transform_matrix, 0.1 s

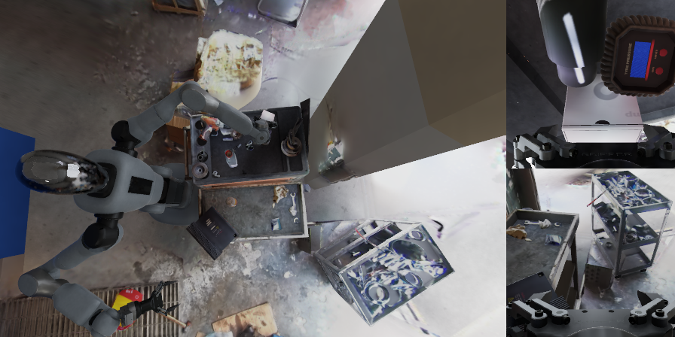R 298 -473 173, 76 28 -58, 35 -94 0, 102. L 609 516 59, 12 61 -79, -98 18 -1, 102. Camera 602 -21 1305, -3 17 -98, 99 14 0
right matrix: 0.547 0.347 0.762 0.298 0.201 -0.938 0.282 -0.473 0.812 -0.001 -0.583 0.173; gripper: 0.102
left matrix: -0.137 -0.983 0.121 0.609 -0.773 0.183 0.607 0.516 -0.619 -0.010 -0.785 0.059; gripper: 0.102

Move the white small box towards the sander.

left matrix: -0.138 -0.983 0.118 0.609 -0.775 0.181 0.606 0.519 -0.617 -0.008 -0.787 0.054; gripper: 0.098
